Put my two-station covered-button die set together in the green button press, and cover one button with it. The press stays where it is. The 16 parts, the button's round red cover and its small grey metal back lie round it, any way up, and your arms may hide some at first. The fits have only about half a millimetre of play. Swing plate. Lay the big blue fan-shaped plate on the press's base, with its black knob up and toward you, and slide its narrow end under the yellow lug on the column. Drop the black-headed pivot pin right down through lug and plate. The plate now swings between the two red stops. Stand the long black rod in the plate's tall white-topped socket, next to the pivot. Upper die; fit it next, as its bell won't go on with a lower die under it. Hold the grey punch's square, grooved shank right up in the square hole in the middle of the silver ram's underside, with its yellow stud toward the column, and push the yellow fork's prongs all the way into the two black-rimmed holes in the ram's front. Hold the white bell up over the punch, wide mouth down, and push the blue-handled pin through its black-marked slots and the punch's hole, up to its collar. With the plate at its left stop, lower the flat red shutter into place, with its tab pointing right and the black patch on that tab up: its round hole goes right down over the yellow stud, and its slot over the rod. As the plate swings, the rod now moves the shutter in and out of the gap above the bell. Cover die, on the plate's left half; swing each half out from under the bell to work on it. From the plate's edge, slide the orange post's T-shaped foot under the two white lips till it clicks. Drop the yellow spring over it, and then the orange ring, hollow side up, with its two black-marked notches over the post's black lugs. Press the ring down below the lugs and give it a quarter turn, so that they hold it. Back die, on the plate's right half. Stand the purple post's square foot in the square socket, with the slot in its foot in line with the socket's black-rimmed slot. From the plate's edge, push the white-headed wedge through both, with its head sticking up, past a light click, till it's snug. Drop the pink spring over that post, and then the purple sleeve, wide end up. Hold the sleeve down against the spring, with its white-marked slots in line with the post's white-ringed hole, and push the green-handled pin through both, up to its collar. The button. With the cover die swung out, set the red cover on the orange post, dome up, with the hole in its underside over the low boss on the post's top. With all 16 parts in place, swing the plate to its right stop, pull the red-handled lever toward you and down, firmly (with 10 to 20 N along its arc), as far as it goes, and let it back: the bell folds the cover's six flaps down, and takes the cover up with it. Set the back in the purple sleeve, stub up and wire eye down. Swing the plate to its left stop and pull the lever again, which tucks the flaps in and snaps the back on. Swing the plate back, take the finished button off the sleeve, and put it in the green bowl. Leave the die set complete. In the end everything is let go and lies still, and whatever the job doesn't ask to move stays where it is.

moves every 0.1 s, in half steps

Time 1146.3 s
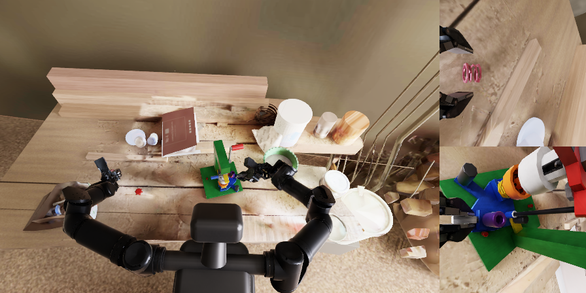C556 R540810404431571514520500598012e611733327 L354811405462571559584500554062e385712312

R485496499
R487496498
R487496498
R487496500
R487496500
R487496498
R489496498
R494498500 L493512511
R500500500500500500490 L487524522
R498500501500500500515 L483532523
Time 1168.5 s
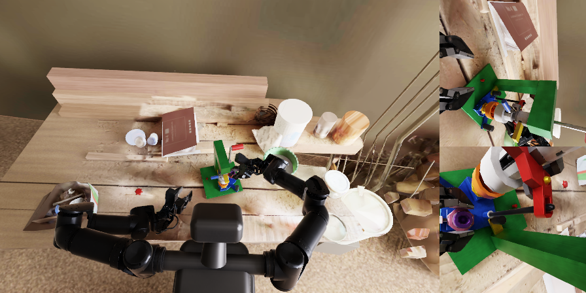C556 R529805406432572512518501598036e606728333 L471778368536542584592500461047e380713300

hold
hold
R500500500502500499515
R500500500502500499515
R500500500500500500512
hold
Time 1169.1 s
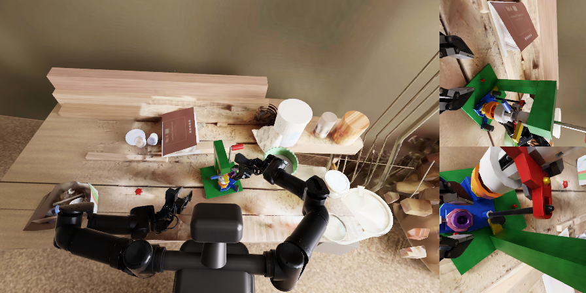C556 R528805406432572513518500598049e607727333 L471778368536542584592500461047e380713300

hold
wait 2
R523476494
R545452488
R534450471502506499534
R505462449503510501534
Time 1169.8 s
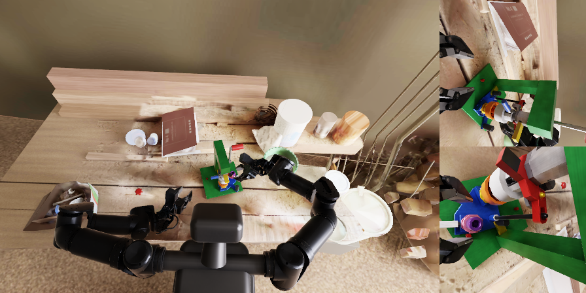C556 R534799401433573515521500598067e614724329 L471778368536542584592500461047e380713300

R486474439501508502524
R485482440501510502508
R476488434501510502500
R472492427499510503500
R480494452498506501500
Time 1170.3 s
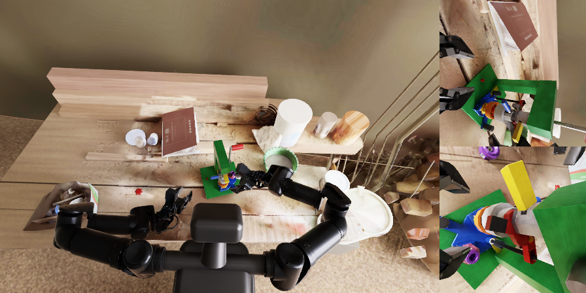C556 R528795385433572521530500595083e622722321 L471778368536542584592500461047e380713300

R480498452500506500500
R475498443501508502500
R468500424499508503500
R480500452
R478502451498502501500
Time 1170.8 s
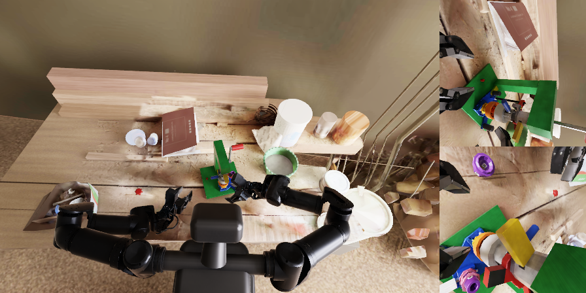C556 R523795374434571525536500593083e624723318 L471778368536542584592500461047e380713300

R474506446500506500500
R466508429500504500500
R477508449e500500500
R477510449498502501500e498502501
R472512446
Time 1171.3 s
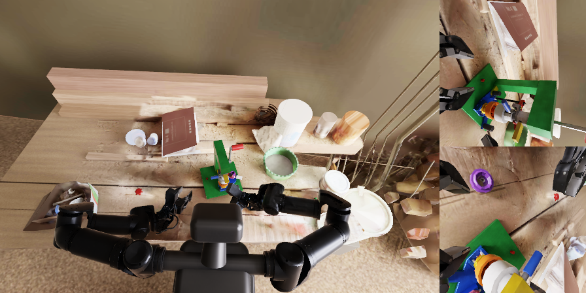C556 R516798360436571529540499592083e623726317 L471778368536542584592500461047e380713300

R462514431499502503500
R473512450
R472514451
R467516450
R463518439498500501500
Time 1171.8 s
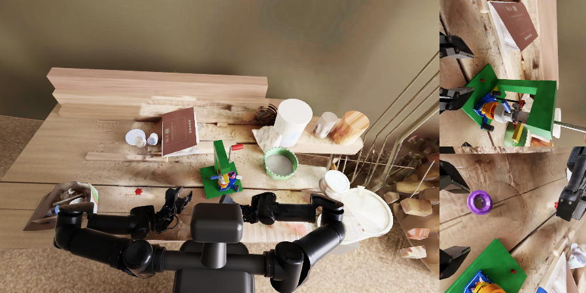C556 R509801349436571530542499591083e621730317 L471778368536542584592500461047e380713300

R472514453
R475518471
R476522487
R480522497
R484516497
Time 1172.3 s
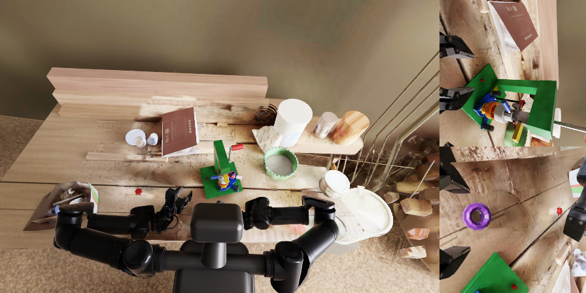C556 R504805344436571529542500591083e617736319 L471778368536542584592500461047e380713300

R487512498
R489512500
R489512500
R489510500
R489510498
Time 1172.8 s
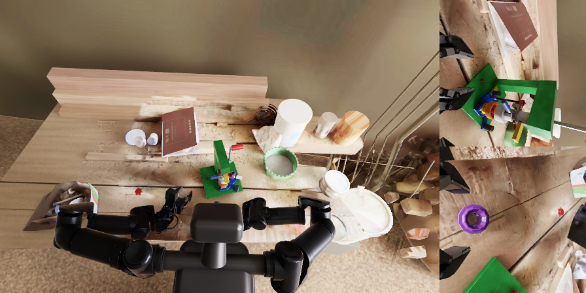C556 R501808344436571529542500591083e614738320 L471778368536542584592500461047e380713300

R494508500
R497504499
hold
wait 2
R491510503500502500500
R484518508
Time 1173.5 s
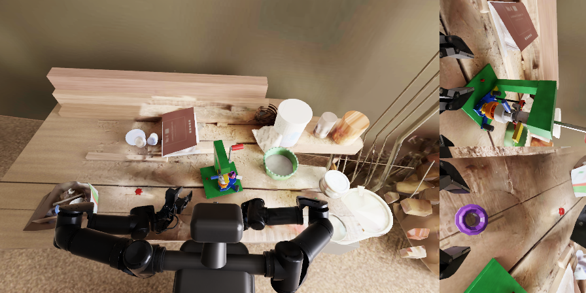C556 R499810345436571530542500591083e612739321 L471778368536542584592500461047e380713300

R481520507
R489510504
R491508503
R491510505
R491510503
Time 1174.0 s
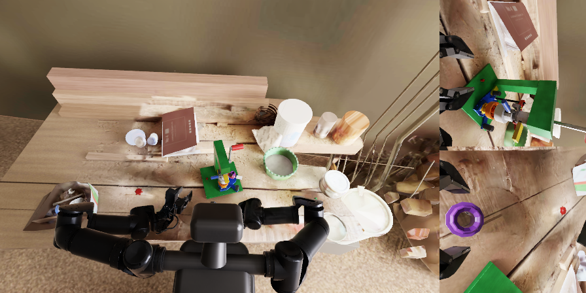C556 R496813346436571530543500590083e609742322 L471778368536542584592500461047e380713300

R491510503
R491510503
R491510503
R494508502498500501460
R498504501498500501460
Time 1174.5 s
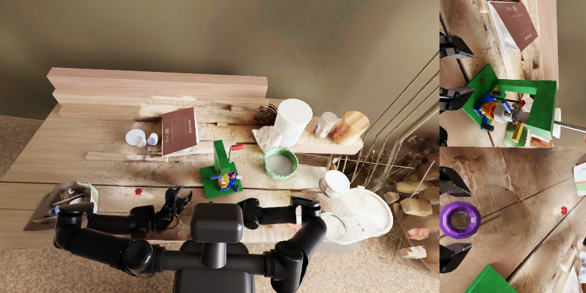C556 R495815347436571530542500591065e607743323 L471778368536542584592500461047e380713300

R500500500500500500469
R500500500500500500488
R500500500500500500487
R500500500500500500487
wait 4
R504470501
R509440501
R531436516503492501490
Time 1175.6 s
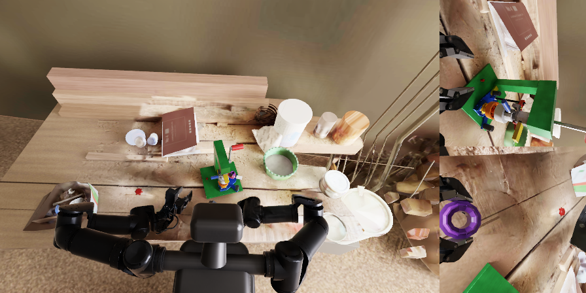C556 R496807345434571526540502592056e611739322 L471778368536542584592500461047e380713300

R553452523504486501490
R570466528504488499490
R570470523502486499490
R573474525502486499490
R575476526504486499490
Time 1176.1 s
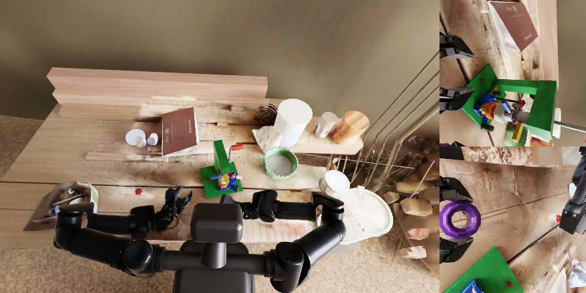C556 R512801349432571518528502596056e622728317 L471778368536542584592500461047e380713300

R549484518504492499490
R548484521502492499490
R556478518500486500490
R575476530502486499490
R549484525502492499490
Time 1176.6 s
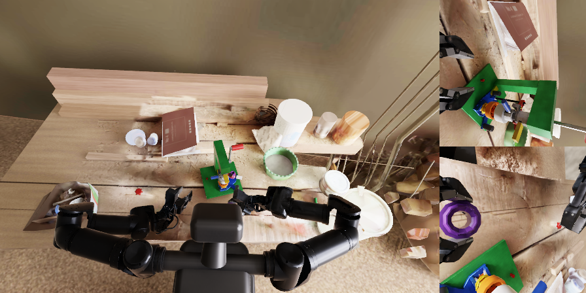C556 R525797353430571510516502599056e629720311 L471778368536542584592500461047e380713300

R543488536504492499490
R545484543502482499490
R560482559501480497490
R537486544504490499490
R517488553504490501490
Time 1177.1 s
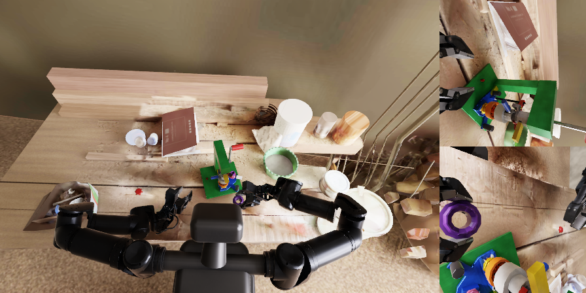C556 R534795361429571501502501600056e630717311 L471778368536542584592500461047e380713300

R510490562500482500490
R512488585504482499490e467494557
R506490557504490501490e478492538
R498496554502490499490
R488498562500486500490
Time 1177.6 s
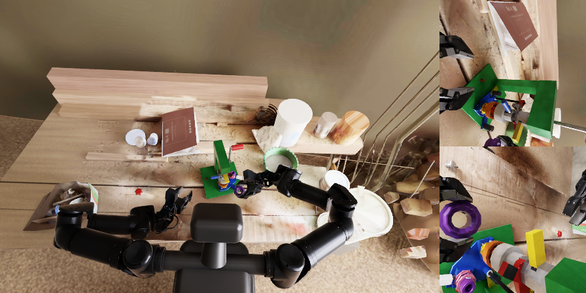C556 R536794375430571491489502599056e624717320 L471778368536542584592500461047e380713300

R482496579502484499490
R487496553504490499490
R486496554504490499490
R485498563501486502490
R481496571503488501490
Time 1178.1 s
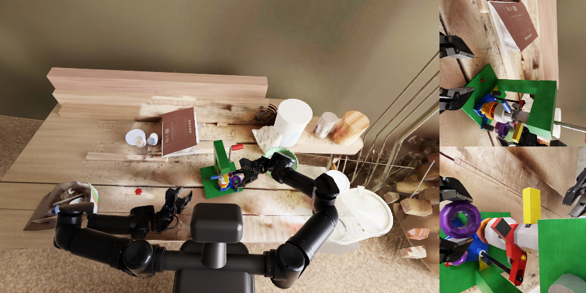C556 R532793390431571483477501597056e612720332 L471778368536542584592500461047e380713300

R486500550502492499490
R488500538500492500490
R490500538500492500490
R489500534
R491500527500496500490
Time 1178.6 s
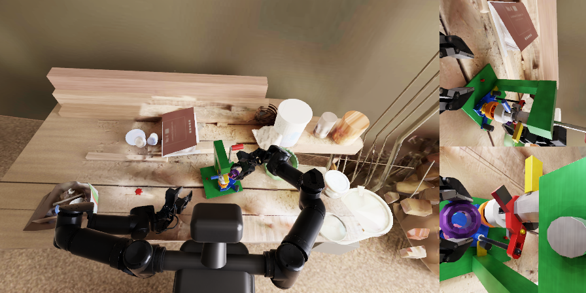C556 R530794399433571479471501596056e601723339 L471778368536542584592500461047e380713300

R495500521
R494500519501496502490
R495498517
R495500517502498499490
R495498515
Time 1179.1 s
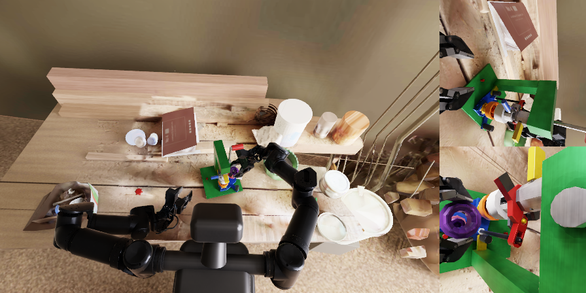C556 R529794403434571477468501595056e594725341 L471778368536542584592500461047e380713300

R494498513500498500490
R497496510
R499498504
hold
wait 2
R501498502501500502490
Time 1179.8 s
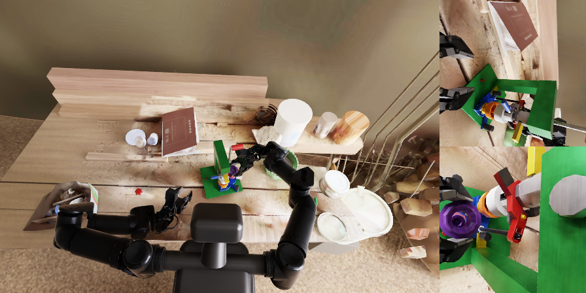C556 R528794404434571476467501594056e592725342 L471778368536542584592500461047e380713300

R500504500
R500510500
R498512501
R498512501
R498514501
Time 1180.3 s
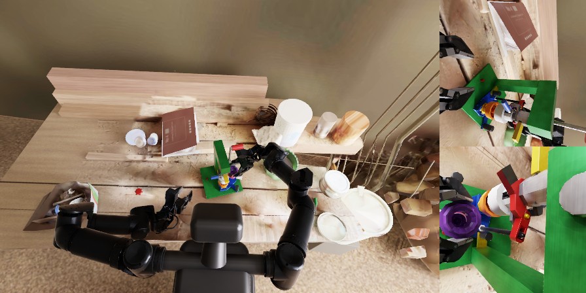C556 R528796405433571477467500595056e591727342 L471778368536542584592500461047e380713300

R500518500
R499514498
R499514498
R500514500
R498514501
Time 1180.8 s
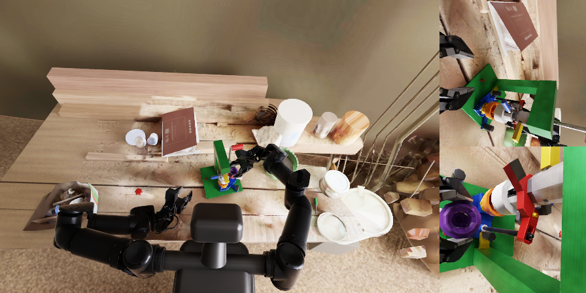C556 R528799405433571477467500594056e589728342 L471778368536542584592500461047e380713300

R498508501
hold
hold
hold
R497502492500506500490
R498502488500516500490
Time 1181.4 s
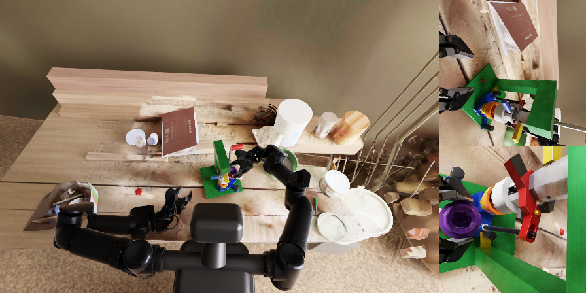C556 R528800405432571480472500596056e590728341 L471778368536542584592500461047e380713300

R496498482500518500490
R494498479498516501490
R492498477498516501490
R492500477498516501490
R493500481498508501490
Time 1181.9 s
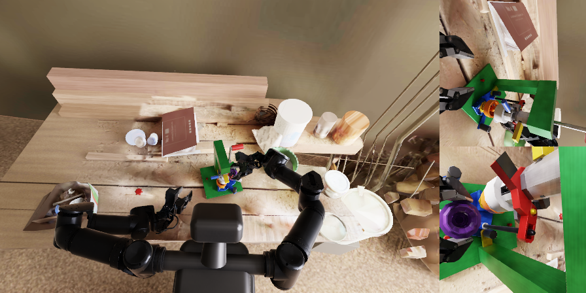C556 R527799403430571492488500599056e602725337 L471778368536542584592500461047e380713300

R493500481498508501490
R491502482498514501490
R491500482498508501490
R491500482498508501490
R490500484498514501490
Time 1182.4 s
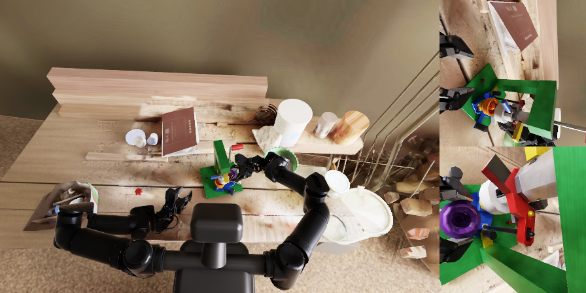C556 R527800401429571500499500600056e606724335 L471778368536542584592500461047e380713300

R490500484498508501490
R493500488
R495500491
R495500493
R495500493
R495500493
R495500493
R495500493
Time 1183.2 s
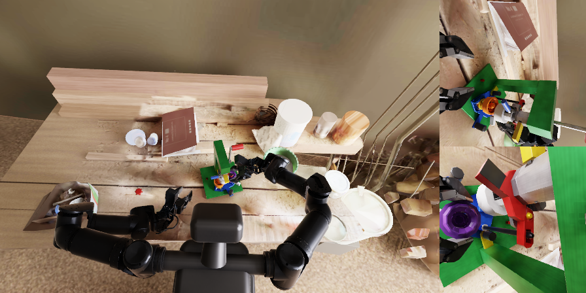C556 R526799400429571501502500600056e608724334 L471778368536542584592500461047e380713300

R495500493
R496500495
R497500497
hold
hold
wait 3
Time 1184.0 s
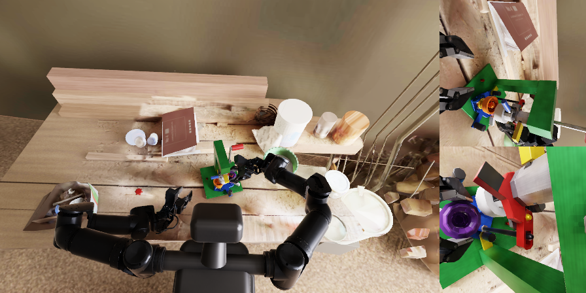C556 R526799399429570501501500600056e608724334 L471778368536542584592500461047e380713300

R499500498500494500490
R501500497500490500490
R503500503502494499490
R505500507
R505500507
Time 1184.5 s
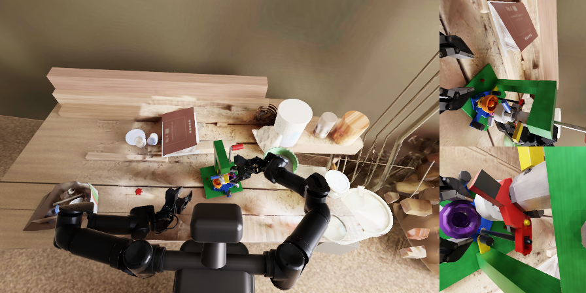C556 R525799398429570497496501600056e607724334 L471778368536542584592500461047e380713300

R505500507
R505500507
R505500507
R506500504
R506502504
R504502505
R506500504
R505500502
R505500502
R505500502500506500490
R506500504500510500490
R506500504500510500490
R505500502499510498490
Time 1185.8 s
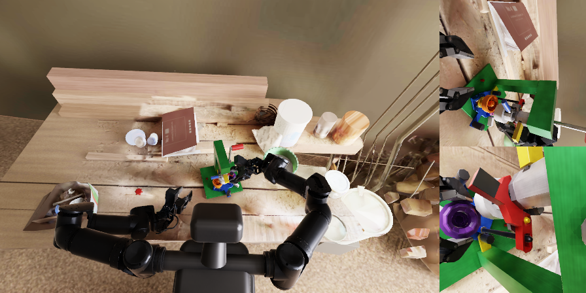C556 R525799399429570500501501600056e608724334 L471778368536542584592500461047e380713300

R505500502499512498490
R505498502500512500490
R505498502500508500490
R505500502
R505500502
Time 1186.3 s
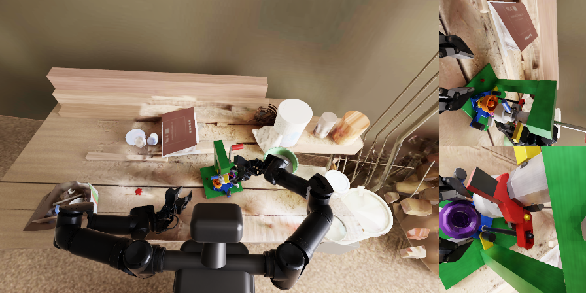C556 R525799399429570504507501600056e609724333 L471778368536542584592500461047e380713300

R505500502
R505500502
R505500502
R505500502
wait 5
R501500502500500500533
R501500502500500500533
R498498501500500500527
